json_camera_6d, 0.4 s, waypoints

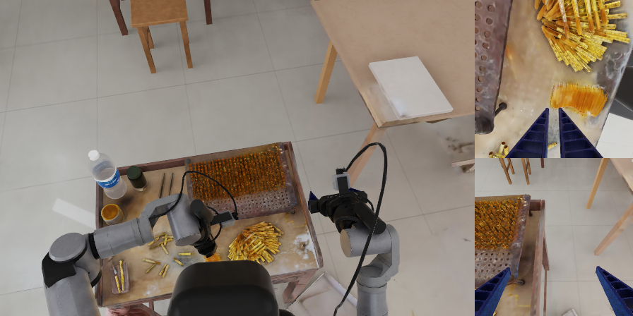R 277 99 1144, -15 -40 91, 98 -17 8, 103. L -85 272 1184, 24 41 88, 42 77 -48, 14. Camera 1248, -2 -48 -88
{"right": {"position": [0.277, 0.099, 1.144], "rotation": [-0.122, -0.902, -0.413, 0.982, -0.171, 0.083], "gripper": 0.103}, "left": {"position": [-0.085, 0.272, 1.184], "rotation": [0.875, -0.483, -0.010, 0.420, 0.771, -0.479], "gripper": 0.014}}

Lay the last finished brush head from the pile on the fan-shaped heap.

{"right": {"position": [0.277, 0.099, 1.144], "rotation": [-0.123, -0.903, -0.413, 0.982, -0.172, 0.084], "gripper": 0.103}, "left": {"position": [-0.235, 0.295, 1.178], "rotation": [0.982, -0.075, -0.175, -0.020, 0.875, -0.484], "gripper": 0.014}}
